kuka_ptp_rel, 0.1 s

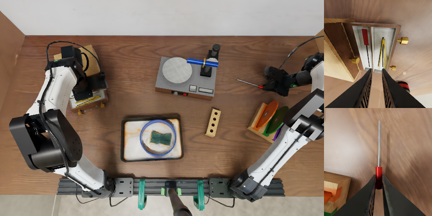R joints -33 146 127 -77 -28 -103, 432 -444 45, 18 43 -88, 93 -37 1, 14. L joints 11 109 84 -56 -13 81, 374 371 102, 10 25 -96, -91 -36 -19, 21. Camera 64 35 786, 34 0 -94, 0 -100 0

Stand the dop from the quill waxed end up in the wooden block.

R: PTP_REL {A1 0.16, A2 -6.89, A3 -8.81, A4 6.77, A5 -2.12, A6 -0.86}
R: GRIP(0.0)
L: PTP_REL {A1 -0.73, A2 0.26, A3 1.95, A4 -0.27, A5 2.39, A6 -5.03}
L: GRIP(22.5)
